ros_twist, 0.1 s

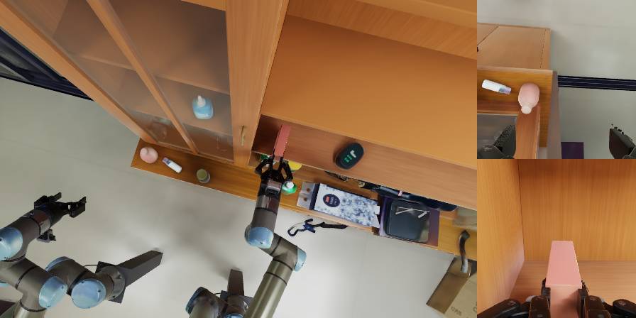R 680 -319 884, 97 -4 -26, -4 -100 0, 25. L 376 374 830, 48 3 -88, -3 100 1, 88. Camera 444 -223 1919, 18 4 -98, 22 -98 0

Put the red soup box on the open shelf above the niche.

right_twist: {linear: {x: 0.098, y: -0.006, z: -0.023}, angular: {x: 0.00, y: 0.00, z: 0.00}}
right_gripper: {position: 0.000}
left_twist: {linear: {x: 0.000, y: 0.000, z: 0.000}, angular: {x: 0.00, y: 0.00, z: 0.00}}
left_gripper: {position: 0.088}
